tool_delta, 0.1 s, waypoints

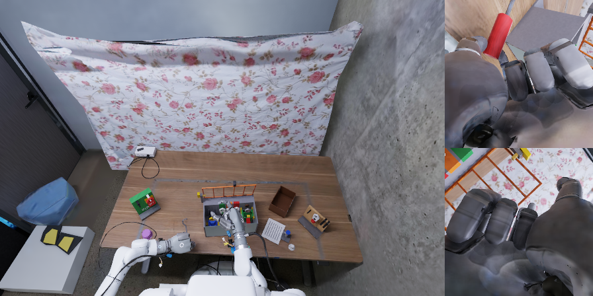R -44 1000 481, -79 34 51, -54 0 -84, 47, tips -56 -133 235, -53 -191 236, -22 -137 133, -3 -139 130, 16 -145 125. L -204 1251 406, 2 81 58, 93 -23 29, 18, tips -72 149 219, -73 178 220, -35 144 124, -15 144 123, 4 153 118. Camera 1332, -1 76 65, 100 2 0

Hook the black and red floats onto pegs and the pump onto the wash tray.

R500500500500500500499 L525516490501495473482
